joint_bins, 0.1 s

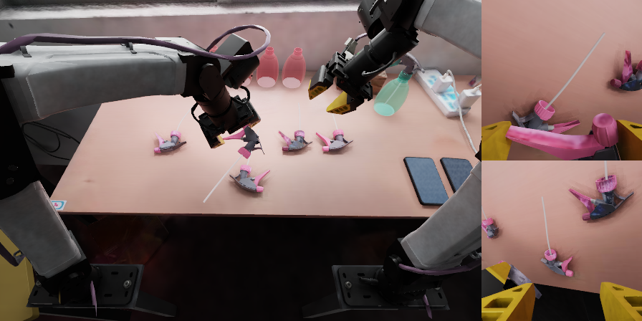R joints 8 99 93 -71 -26 28, 346 -189 203, 14 46 -88, -26 -84 -48, 47. L joints -45 106 86 -48 -4 -70, 313 8 136, 32 -23 -92, 37 -86 35, 71. Camera -80 -6 558, 59 0 -81, 0 -100 0

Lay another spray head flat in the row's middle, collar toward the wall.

127 134 135 124 115 128 126 129 119 114 145 129 138 81
